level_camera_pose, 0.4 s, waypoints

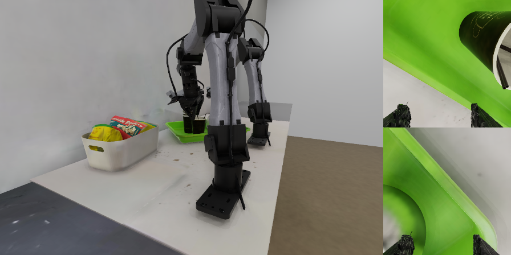R 154 159 1112, -30 93 -21, 43 33 84, 40. L 12 139 783, 13 94 30, 44 -33 83, 40. Camera 265, 0 24 97, 100 -1 0
R539540528470593479543533584040 L503535446513594530544467583040

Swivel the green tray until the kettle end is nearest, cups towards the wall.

R527542525469593481504522598040 L519532449506590542500458591040
